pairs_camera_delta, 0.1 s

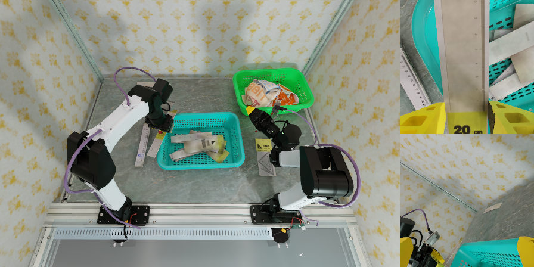R 204 -91 802, -65 -72 25, 34 2 94, 93. L -154 -24 831, 6 37 93, 95 26 -16, 34. Camera 855, 0 -50 -87

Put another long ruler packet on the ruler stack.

R: position x=-2 y=-1 z=-7 rotation rx=-1.6 ry=-3.5 rz=+1.9 grip=-1 | L: position x=-16 y=-12 z=-7 rotation rx=+3.6 ry=-3.5 rz=-6.1 grip=-6
